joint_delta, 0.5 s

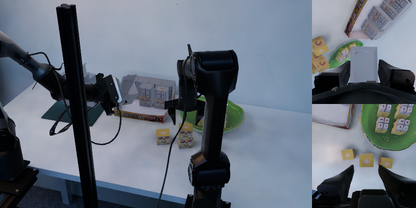R joints 23 89 -53 -5 44 14, 292 -180 111, 21 5 -98, 22 -98 0, 65. L joints -52 83 -29 -40 -32 68, 287 44 177, 77 -46 -44, 63 48 61, 47. Camera -732 -358 803, 82 23 -52, 26 -96 0

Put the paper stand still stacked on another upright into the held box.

R496561531490415508501 L499493491490481501490
